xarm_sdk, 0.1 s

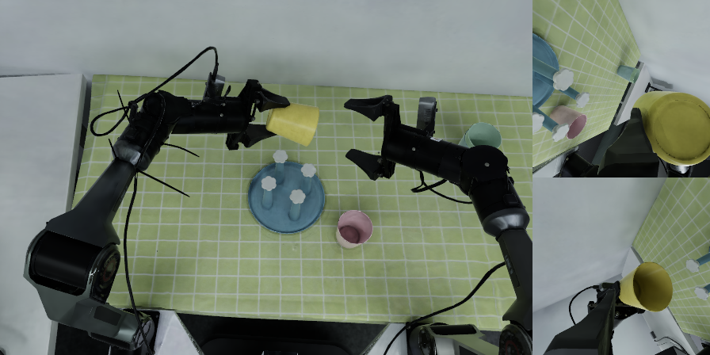R 343 -110 289, 49 77 -40, -44 -17 -88, 100. L 375 31 278, 31 -85 -43, 40 -30 87, 60. Camera -24 34 945, 38 1 -92, 4 -100 0
right.set_servo_cartesian([343.1, -110.4, 289.1, -114.5, 15.0, -39.2])
right.set_gripper_position(850)
left.set_servo_cartesian([375.3, 30.9, 278.3, 116.2, 14.1, 26.9])
left.set_gripper_position(512)

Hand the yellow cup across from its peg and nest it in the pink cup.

right.set_servo_cartesian([368.7, -82.8, 297.8, -109.6, 27.6, -36.3])
left.set_servo_cartesian([388.9, 28.1, 285.9, 109.2, 27.6, 32.7])
left.set_gripper_position(404)
